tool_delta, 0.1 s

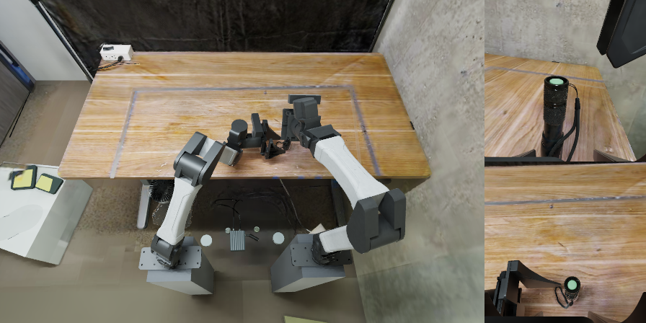R 185 734 533, -3 65 76, 100 3 1, 52. L 164 856 563, 99 5 14, 14 -9 -99, 67. Camera 904, 1 87 49, 100 -1 0

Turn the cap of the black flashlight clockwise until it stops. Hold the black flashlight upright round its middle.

R507502485499506503501 L530486450511502500501
